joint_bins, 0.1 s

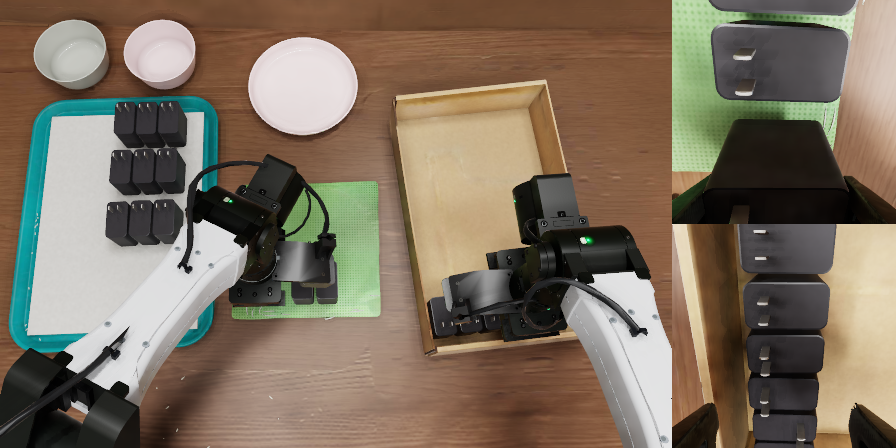R joints 6 89 66 -68 0 -92, 265 -230 131, -1 -1 -100, 99 13 -1, 63. L joints -26 107 77 -61 0 62, 301 101 85, -2 1 -100, -100 -4 2, 56. Camera 149 2 877, 28 0 -96, 1 -100 1

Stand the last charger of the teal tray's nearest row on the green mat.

128 128 128 128 128 128 173 127 129 127 130 128 127 111
